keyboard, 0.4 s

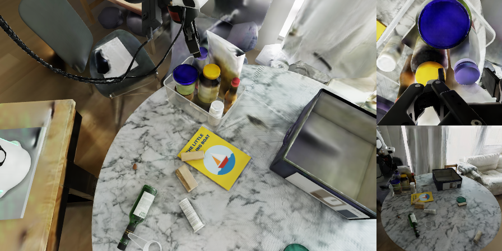R 25 446 492, 25 97 3, -10 -1 100, 54. Camera 661, 0 89 45, 100 0 0

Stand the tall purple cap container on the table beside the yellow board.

> d6 f3 w8
